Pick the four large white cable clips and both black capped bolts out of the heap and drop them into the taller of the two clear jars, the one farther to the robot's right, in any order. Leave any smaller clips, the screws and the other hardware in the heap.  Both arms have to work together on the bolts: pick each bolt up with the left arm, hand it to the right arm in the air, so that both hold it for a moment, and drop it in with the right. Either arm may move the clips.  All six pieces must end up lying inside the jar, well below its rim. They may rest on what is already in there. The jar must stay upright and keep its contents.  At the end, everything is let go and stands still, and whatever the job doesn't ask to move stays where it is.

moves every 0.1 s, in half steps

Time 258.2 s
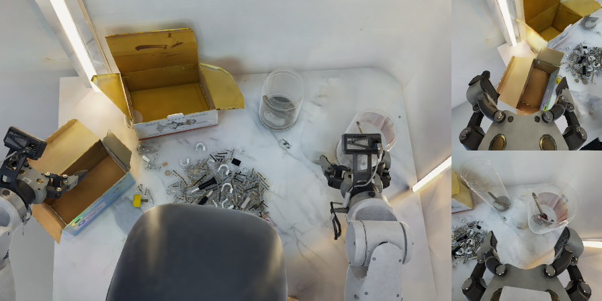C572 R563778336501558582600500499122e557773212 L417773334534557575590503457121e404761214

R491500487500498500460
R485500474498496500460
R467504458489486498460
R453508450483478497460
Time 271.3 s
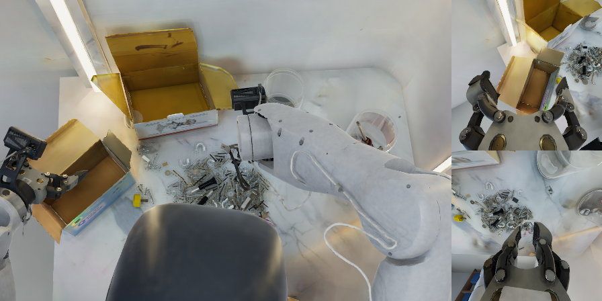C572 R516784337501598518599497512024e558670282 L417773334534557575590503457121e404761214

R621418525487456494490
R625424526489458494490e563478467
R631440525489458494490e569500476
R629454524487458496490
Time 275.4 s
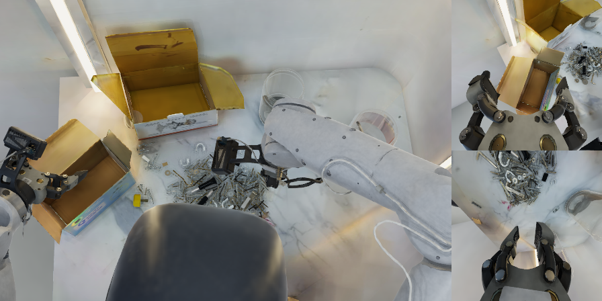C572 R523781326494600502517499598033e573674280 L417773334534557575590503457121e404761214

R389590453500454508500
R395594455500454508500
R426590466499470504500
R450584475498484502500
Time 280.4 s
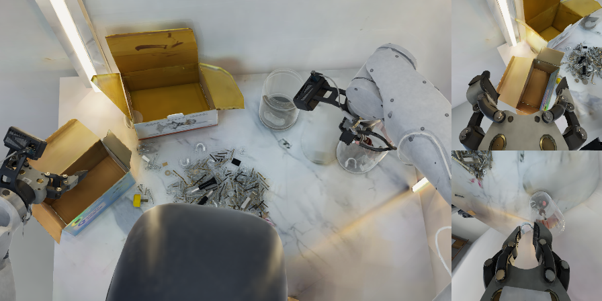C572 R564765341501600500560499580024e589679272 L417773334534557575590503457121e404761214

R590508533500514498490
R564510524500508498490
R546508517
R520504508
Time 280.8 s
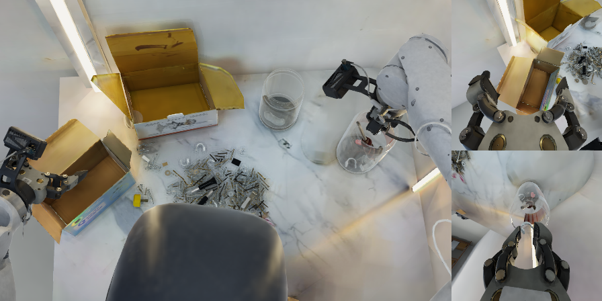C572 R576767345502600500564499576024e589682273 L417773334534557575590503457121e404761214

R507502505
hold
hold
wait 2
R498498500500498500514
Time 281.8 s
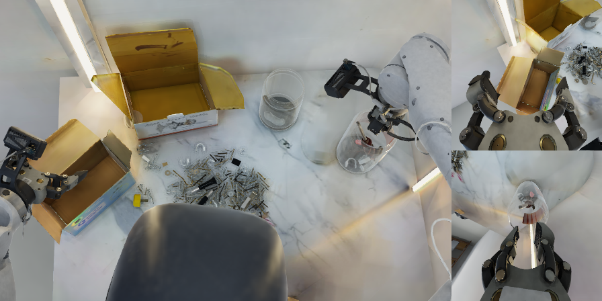C572 R577767345503600499564499577033e589682273 L417773334534557575590503457121e404761214

hold
R480496494
R461496487
R433494479
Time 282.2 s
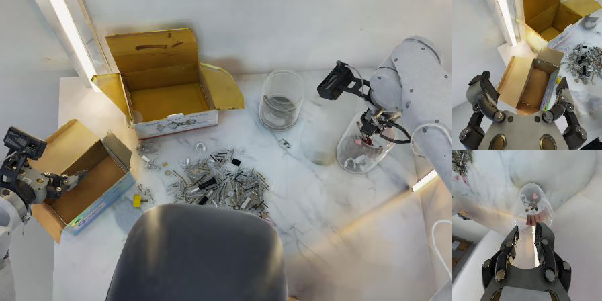C572 R572767344503600499565499576033e589681273 L417773334534557575590503457121e404761214

R415492472500500502500
R391498462503500504500
R376504459505502505500
R369516454503502506500
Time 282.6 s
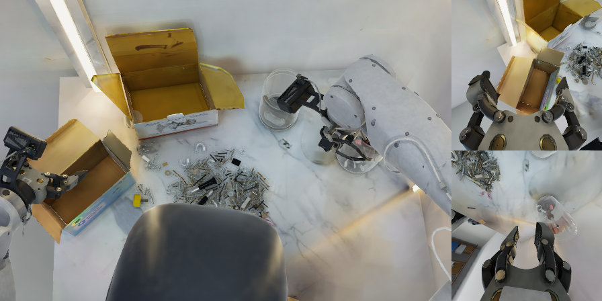C572 R550768337500600502568499574033e586678273 L417773334534557575590503457121e404761214

R373524456503502506500
R377538457505502505500
R379550454503502506500
R383560454501502504500e467544537
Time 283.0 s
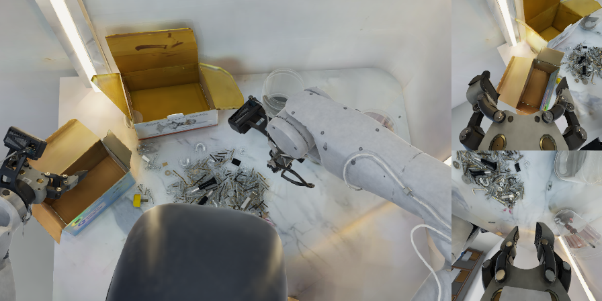C572 R526776329498600506571498570033e580679278 L417773334534557575590503457121e404761214

R383568456503502504500e463558540
R383574454502502508500
R385574453501502506500
R394578458501502504500
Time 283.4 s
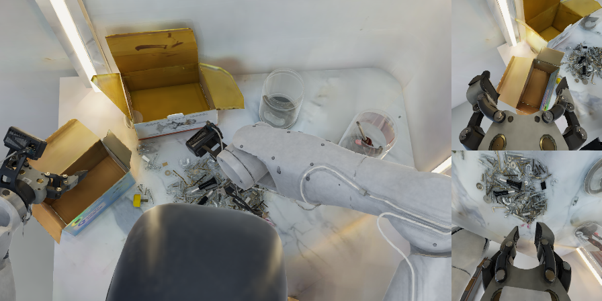C572 R504790322495599509574498568033e571690285 L417773334534557575590503457121e404761214

R396584459503502506500
R426584468e453578521
R450580475e464576513
R475564487
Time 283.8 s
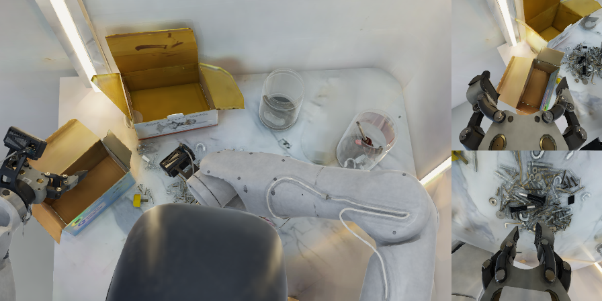C572 R492804317493599510574498567033e562702289 L417773334534557575590503457121e404761214

R488548492
R500524498
R500510500
hold
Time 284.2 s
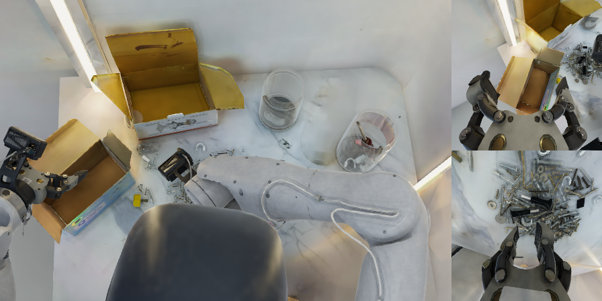C572 R490809316493599510574499567033e560706290 L417773334534557575590503457121e404761214

hold
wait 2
R500512500500494500500
R500524500500490500500
R502530500500492500500
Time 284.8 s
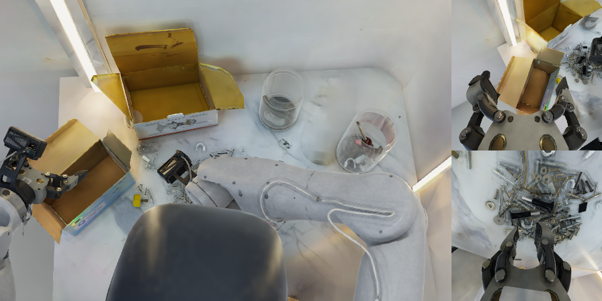C572 R490812316492599510571499570033e559708290 L417773334534557575590503457121e404761214

R502528500500492500500
R500522498
R500516498
R500508500
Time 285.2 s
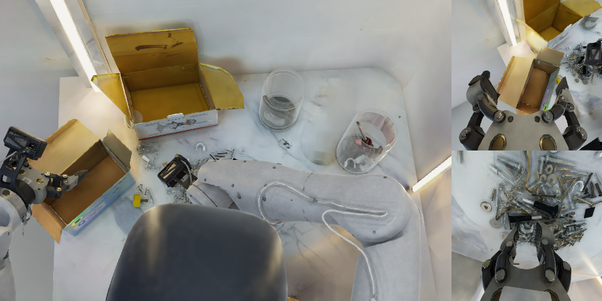C572 R490816316492599509569499572033e558710290 L417773334534557575590503457121e404761214

R500504500
R500502500500502500468
R500502500500500500468
R500500500500500500478
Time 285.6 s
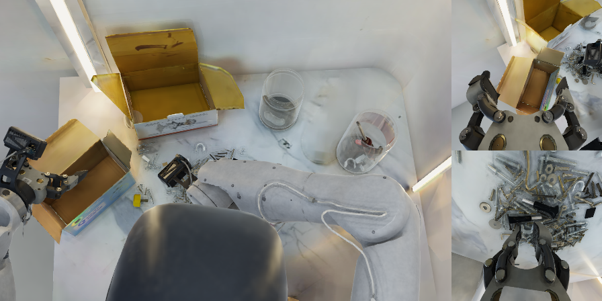C572 R490816316492599509569499572023e558710290 L417773334534557575590503457121e404761214

R500500500500500500478
R500500500500500500478
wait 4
R500486500 L514498497500502500460
R500474500 L527496495498502500460
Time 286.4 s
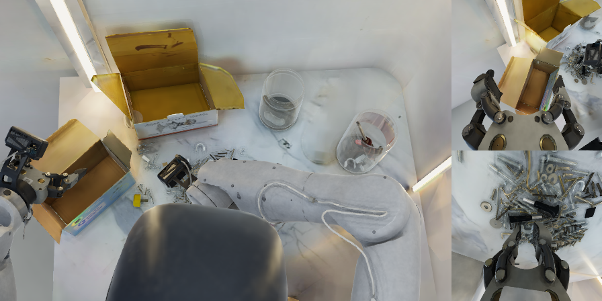C572 R490815316492599509569499572023e559709290 L418772334534557575590503457100e404761214

R505448503 L549496488493508504460
R509428506 L564496483491516508460
R532406516500502500490 L580492482488524513460
R551394523 L588496481483530516462
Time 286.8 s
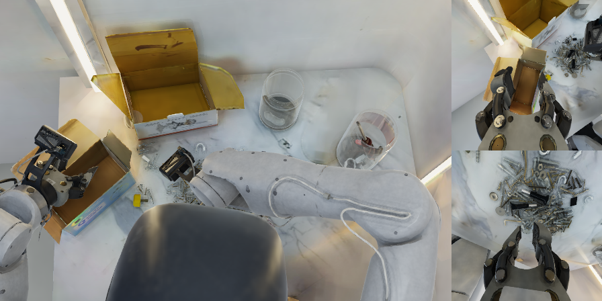C572 R494801317492599508569500572023e565701289 L431773330538566565584504446042e401761219

R580400535499508496490e572450474 L595498483481532518477e430492581
R598412540495514495490e573464469 L595502483481530520490e427484594
R606422542493516495490 L592512480482526522500
R608422544495516495490 L590518480483522520500
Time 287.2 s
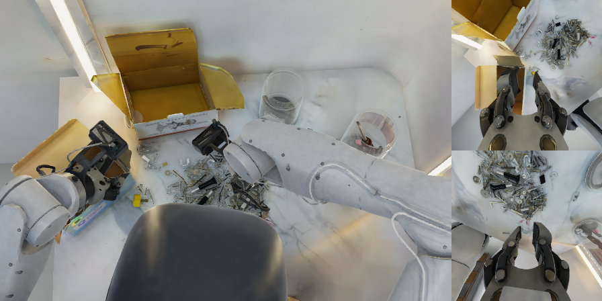C572 R513785323496600503574500567023e577692283 L449775325538580547573506432026e390759237

R609422546495518495490 L584524481483516520500e457472612
R610424544495518495490 L580528484485512519500e434440633
R615432545495518493490 L566538485486508523500
R617440544495518493490 L562540486486504521500
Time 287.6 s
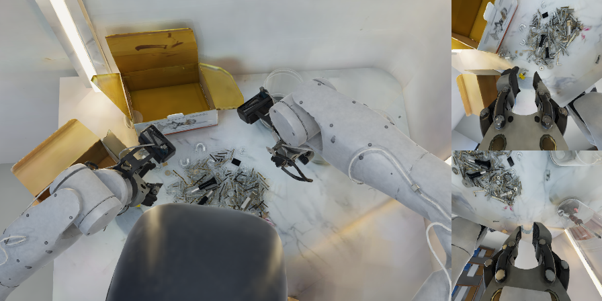C572 R534771331501600498581500559023e585686278 L464781322529589535569506428026e384751262

R621452546493518493490 L561544488485500519500
R625462545493518493490 L557546491485498519500e525434630
R627480544495516495490 L557554489484494522500e549438623
R625492543495516495490 L554556494484490522500
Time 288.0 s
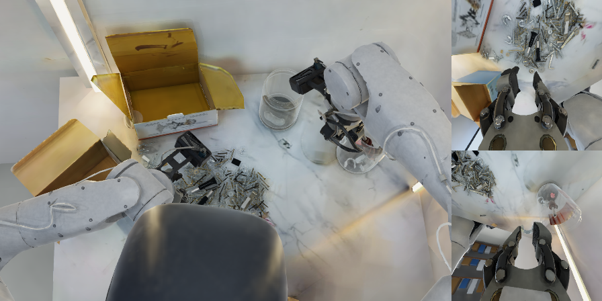C572 R559765340505600493586499551023e587685276 L476792318516596524572505431026e390741285

R607504534495512495490e491504508 L553564492483488518500
R587510530497508496490e488504511 L547570491483486516500e579494552
R562508523 L529566492488490513500e555496532
R544506516 L516556501495496507500
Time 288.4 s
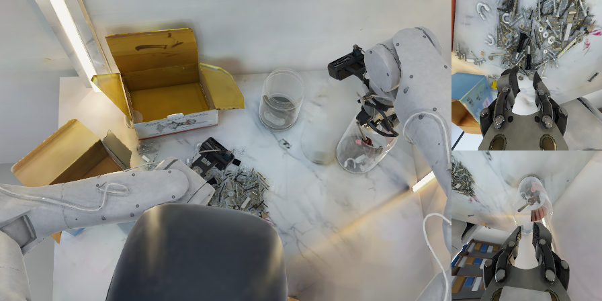C572 R574766346506599491588499547023e586686277 L484804317505599515577506436026e403739294

R520506506 L506544501
R508502500e489484504 L503534495
Re488482502 L501518496e502490508
R506494501 L502508498e500486512
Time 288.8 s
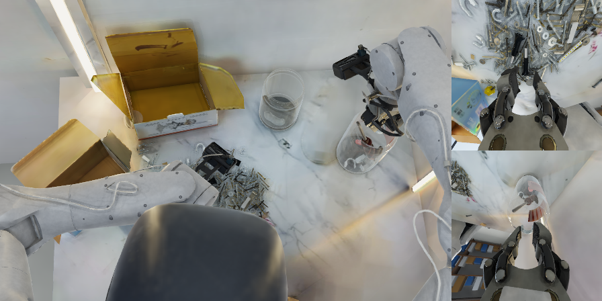C572 R576767346506599491588499547023e585685277 L485810316505599514577505436026e404740294

L497498505
L496500503
hold
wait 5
R500500500500500500514 L500512502
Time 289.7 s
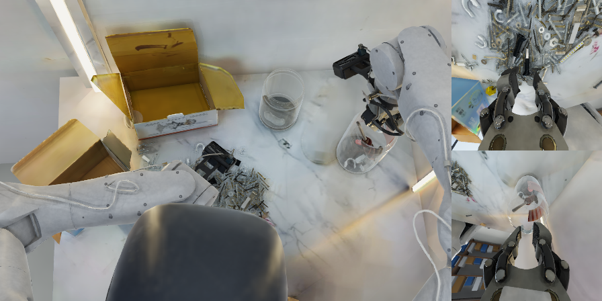C572 R576767346506599491588499547023e585685277 L485810317505599514577506437026e404739295

R500500500500500500510 L500526500
R500500500500500500508 L499536496
L501536494e504502501
Re486482503 L501528496e505496505
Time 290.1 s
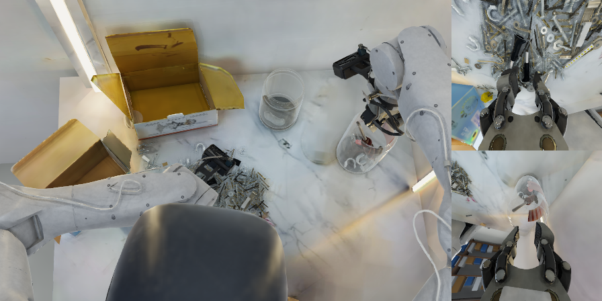C572 R576767346505599491588499547032e584684277 L484816317505599514577505437026e405740294

Re482478503 L500518500
R506498501 L502508500
L502506498
L501504496498500500473
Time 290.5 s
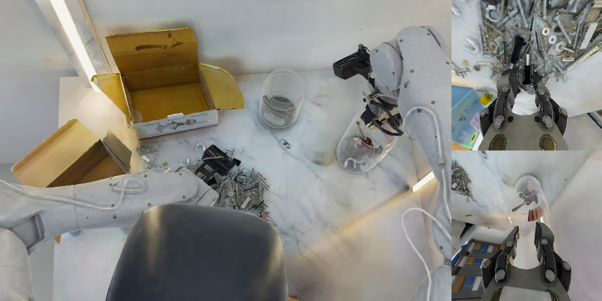C572 R576767346506599491588499547032e583682278 L485818317505599515577506437023e405740295

L499504496498500500473e501494504
L499504496498500500482
L497504496500502502482
L497504496500500502483
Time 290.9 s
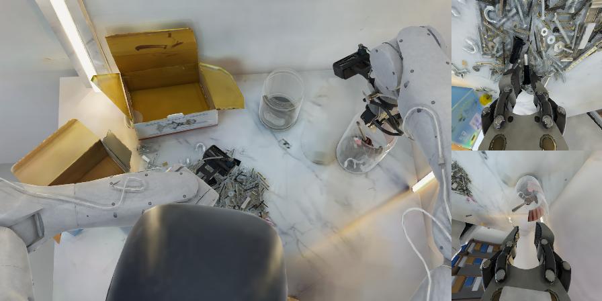C572 R576767346506599491588499547032e583682278 L485818317505599514577506437018e405739295

L497504496
L497504496
L497504496
L497504496
L497504496
L497504496
L497504496
L500504498
R479496498500500502493 L497492496
R459494498500500502493 L497478496
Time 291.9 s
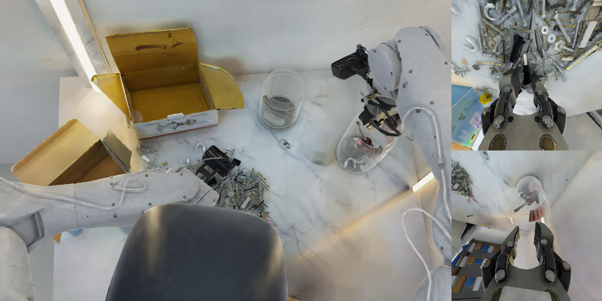C572 R574767346506599491589499546028e583682278 L484817316504599514577506437017e405739295

R434490497499500516494 L500450500499502496490
R420486497498502531500 L505428505500502492485
R414484497498508543500 L513414516503510473485
R411484495497510549500 L520408520505516454485e422476475
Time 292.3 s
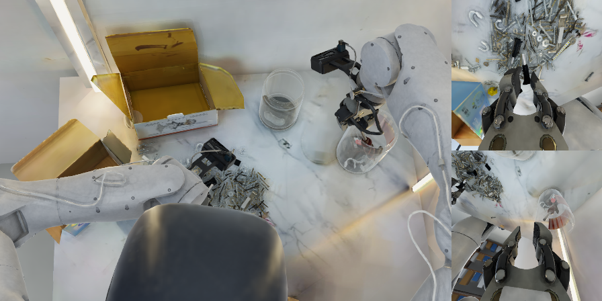C572 R557763345482598490588521544025e583683277 L487803317518597514573496432016e398735295

R411482495496508552500e519518494 L522412530504514446490e417484461
R409480495496508554500e517522495 L527416533503516444490
R412480497498510551500 L535420542503516444490
R411480495498510551500 L536426546503516444490
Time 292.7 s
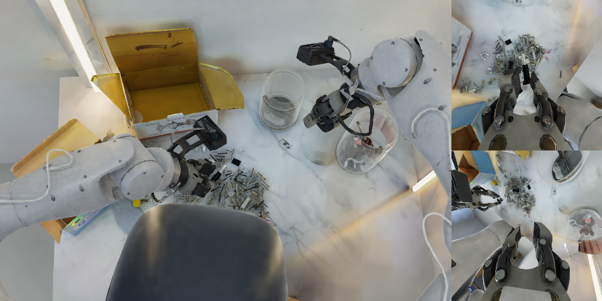C572 R538758345446584491576553538025e587687276 L494785324557581510555471422016e386733288

R409484491496508552500 L539432553503514444490
R411490491496508552500 L539440555502514447490
R421506491496506542500 L536450550502512457490
R429518492496504531500 L535458544501510463490e527528501
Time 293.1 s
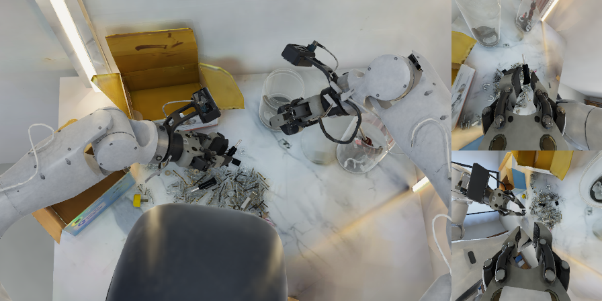C572 R521756344422562493557575534025e590695276 L502774334583556503533457416016e386735287

R446524492497502517500 L529468533500506478490e527524505
R460524494e497526505 L521476526500500488490
R479512496e500516502 L513484512
R491502498 L505490507
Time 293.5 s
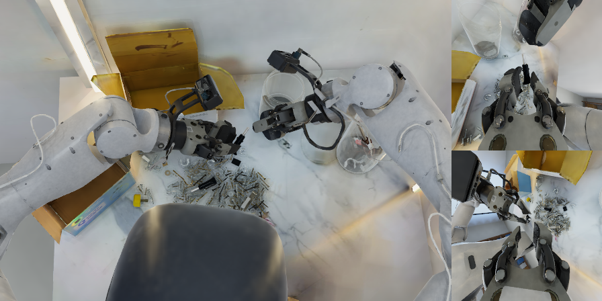C572 R514759343419558493553578533025e589699277 L505770337587549502528454416016e389737288

L503494504
L502494502
L502496502
L502496502
L502496502
L504494499
L504494499
L502496500
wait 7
R490510502
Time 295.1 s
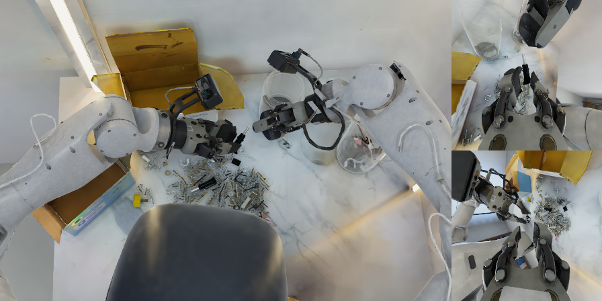C572 R514759343419558493553578533025e589699277 L506770338587549502528454416016e390737288

R480520504
R474522501
R474520501
R480516500
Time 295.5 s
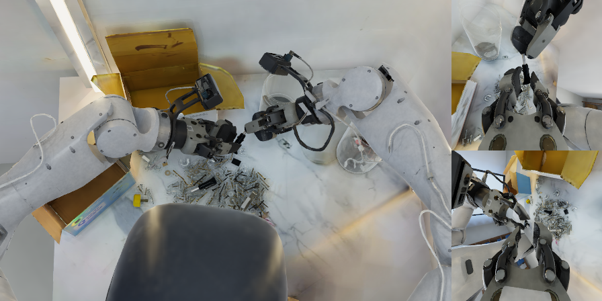C572 R510763344419558493553578533025e587701279 L506770338587549502528454416016e390737288

R485514499
R491508498
R494504499
R496502499500500500476
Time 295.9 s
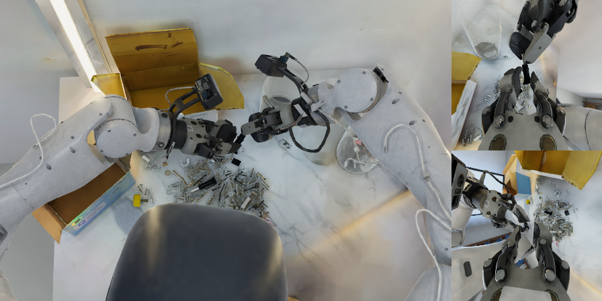C572 R509764343419558493553578533020e586702279 L506770338587549502528454416016e390737288

R498502498500500498476
R498502498500500498487
hold
hold
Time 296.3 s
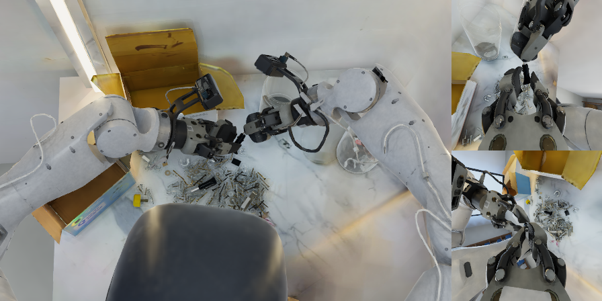C572 R509764343419559493554578532005e586701279 L506770338587549502528454416015e390737288

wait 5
L500500502500500500514
L500500502500500500511
L500500500500500500509
R502498502
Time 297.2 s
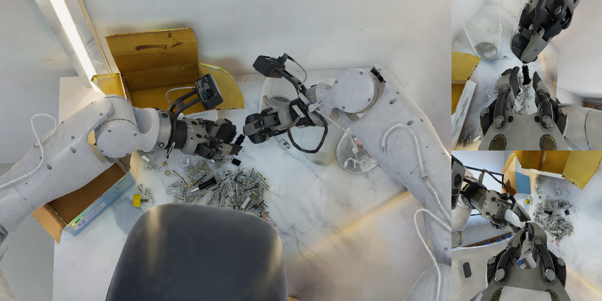C572 R508765343420559493554578533004e586701279 L506770338587549502528454416025e389737288

R502498502
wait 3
R513494504 L480492500
R525490503 L459482500
R550482506 L444506493500500512500
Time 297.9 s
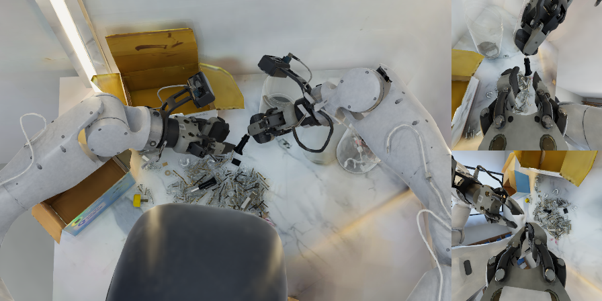C572 R512764343420559492554578532004e587701278 L501768338587550503529455416025e387736287

R567476507 L440536483502502522500
R584474514501506484497 L459560478504504540500
R594474514500510467497 L475574478504504552500
R594470514500512457497 L493564475506506554500
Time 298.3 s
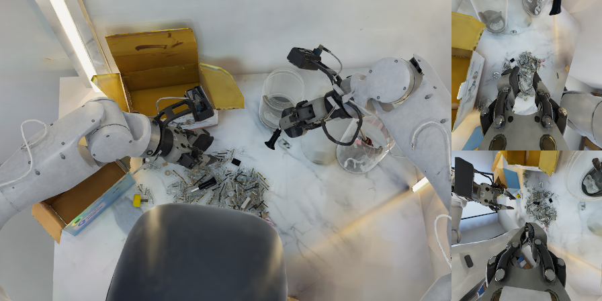C572 R529760345429571495567569529004e590695275 L492780334568573503540467414025e386733288

R593472514499514451497e509448484 L493566477507506556500
R588474513498512449497e500452490 L496566478506508554500e560510537
R584474514499512451497 L497568482506506554500e571510539
R586482514498512449497 L497570486505506554500
